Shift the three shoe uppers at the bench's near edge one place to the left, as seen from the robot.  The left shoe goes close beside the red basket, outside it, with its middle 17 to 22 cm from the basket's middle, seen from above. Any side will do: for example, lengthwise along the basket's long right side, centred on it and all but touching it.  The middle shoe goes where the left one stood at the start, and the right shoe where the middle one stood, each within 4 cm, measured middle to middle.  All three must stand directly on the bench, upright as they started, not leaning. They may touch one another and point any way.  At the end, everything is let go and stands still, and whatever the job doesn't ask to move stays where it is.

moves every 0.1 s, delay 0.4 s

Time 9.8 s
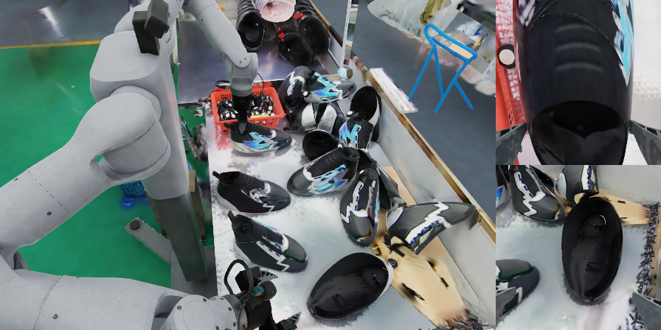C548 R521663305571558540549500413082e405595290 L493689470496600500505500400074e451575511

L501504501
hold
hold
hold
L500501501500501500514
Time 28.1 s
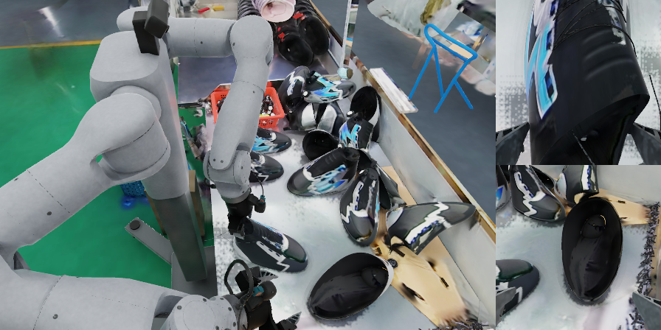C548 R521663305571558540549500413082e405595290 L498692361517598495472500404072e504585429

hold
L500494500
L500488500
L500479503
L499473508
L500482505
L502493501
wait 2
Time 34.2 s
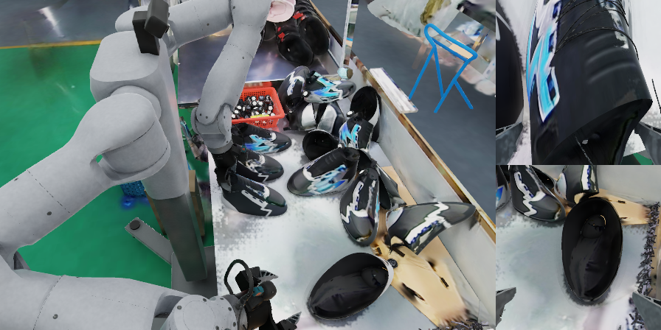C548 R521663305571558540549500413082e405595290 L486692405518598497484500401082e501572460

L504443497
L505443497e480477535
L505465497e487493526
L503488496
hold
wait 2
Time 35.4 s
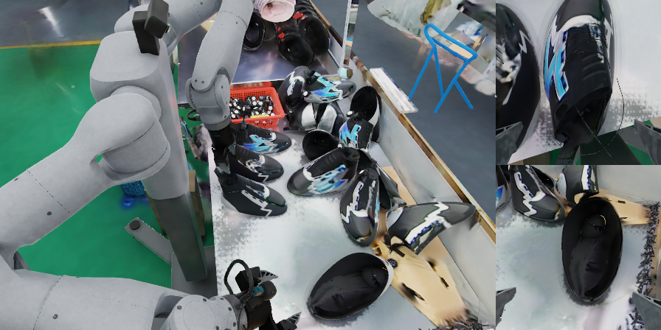C548 R521663305571558540549500413082e405595290 L486670405518598497484500401082e495563470

hold
hold
hold
hold
hold
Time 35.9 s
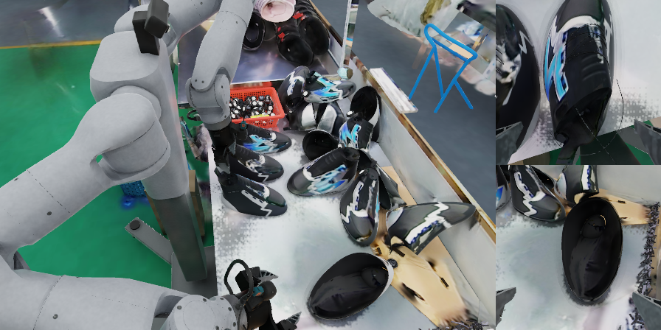C548 R521663305571558540549500413082e405595290 L486670405518598497484500401082e495562470

done
